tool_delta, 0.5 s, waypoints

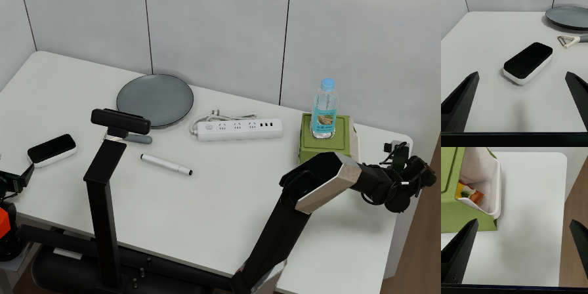R 401 1316 1162, 6 46 88, 98 15 -14, 94. L -523 1342 1210, 29 11 95, 96 0 -29, 94. Camera 1437, 0 73 69, 100 0 0

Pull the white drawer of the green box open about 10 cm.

R514509529508498497500
